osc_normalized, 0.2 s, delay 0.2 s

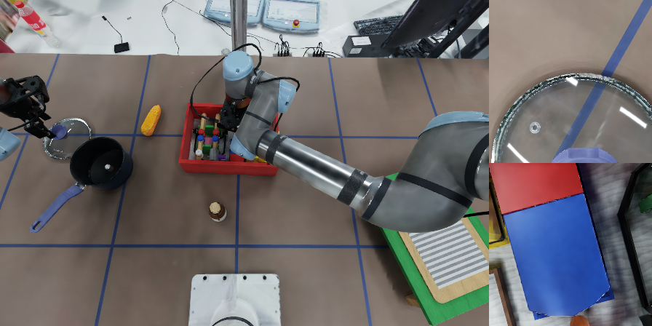R 619 -9 34, -1 1 -100, 31 95 0, 20. L 585 633 92, 0 0 -100, -87 -49 0, 76. Camera 188 -20 788, 36 -1 -93, 0 -100 1

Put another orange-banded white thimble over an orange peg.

[0.000, 0.002, 0.000, 0.000, 0.000, 0.000, 1.00, 0.000, 0.000, 0.000, 0.000, 0.000, 0.000, -0.74]
